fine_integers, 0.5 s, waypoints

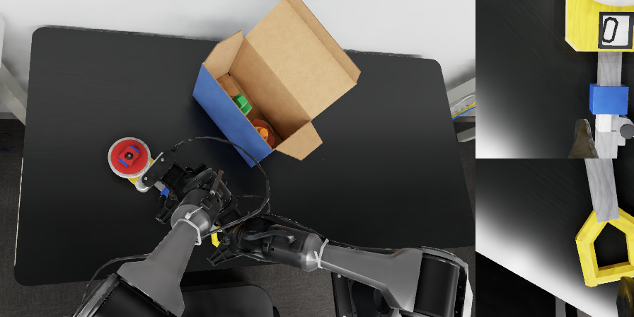R 158 11 65, 0 0 -100, 50 -87 0, 0. L 277 126 67, 18 17 -97, 71 -70 1, 49. Camera 163 197 850, 22 -27 -94, -12 -96 25
15824,1082,6459,-30345,-8095,44,0,27719,12615,6681,-27940,-11727,-3644,4887

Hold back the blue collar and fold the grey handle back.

16161,1291,5170,-30344,-8155,58,0,28214,12872,4525,-27784,-11708,-3598,4950
